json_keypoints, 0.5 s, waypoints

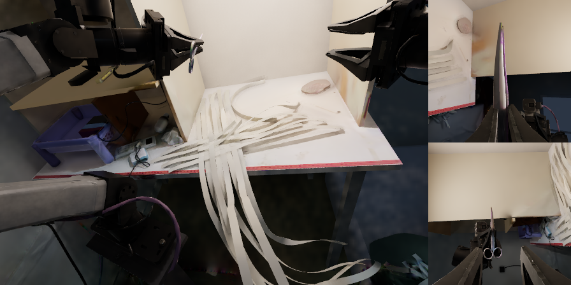R 306 19 282, 40 92 -4, -3 -3 -100, 33. L 280 258 301, 78 -55 -31, 12 -36 92, 8. Camera -88 1 422, 61 47 -63, 44 -87 -23
{"right": {"points": [258.6, -90.8, 286.8, 307.0, 20.1, 308.2, 305.2, 18.5, 255.3]}, "left": {"points": [187.4, 323.4, 338.3, 282.1, 252.6, 313.5, 278.8, 262.7, 287.8]}}

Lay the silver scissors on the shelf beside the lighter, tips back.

{"right": {"points": [254.7, -96.5, 297.0, 300.0, 15.1, 321.8, 299.2, 14.4, 267.8]}, "left": {"points": [140.8, 369.3, 362.2, 227.3, 309.8, 303.2, 223.3, 322.3, 288.2]}}
